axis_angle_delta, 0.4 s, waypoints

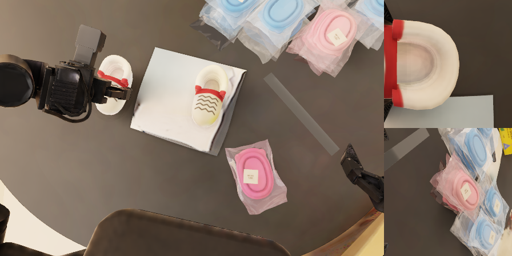R 371 -335 178, 78 21 -59, 25 -97 -1, 103. L 353 298 54, 35 -2 -94, -2 -100 1, 82. Camera 164 12 824, 18 6 -98, 30 -95 0

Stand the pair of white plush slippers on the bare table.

left position: -1.4 3.5 -2.6; rotation: 0.91 0.35 0.24 1.0; gripper: 6.4
